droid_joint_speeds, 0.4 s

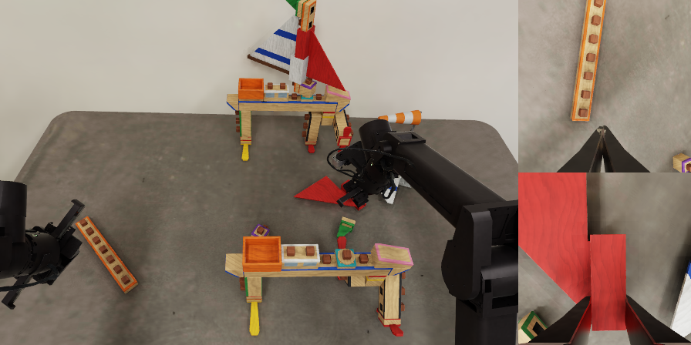R joints 9 128 109 -52 2 -25, 504 -234 48, 27 1 -96, 53 -83 14, 24. L joints 8 64 60 -56 6 -51, 273 321 182, 48 -2 -88, 74 -53 42, 0. Camera 6 11 716, 65 0 -76, 2 -100 1

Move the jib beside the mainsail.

[-0.31, -0.28, -0.20, -0.11, -0.18, -0.63, 1.00, 0.00, 0.00, 0.00, 0.00, 0.00, 0.00, 1.00]
